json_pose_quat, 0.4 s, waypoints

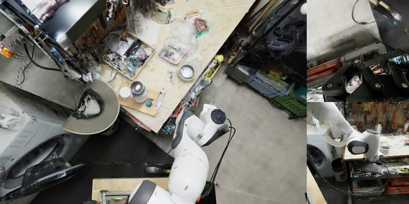R 472 -345 -48, 0 0 -100, -50 87 0, 40. Camera 369 -73 1013, 23 0 -97, -1 -100 0
{"arm": {"position": [0.472, -0.345, -0.048], "rotation": [0.000, 0.258, -0.966, -0.001], "gripper": 0.040}}

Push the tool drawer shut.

{"done": true}
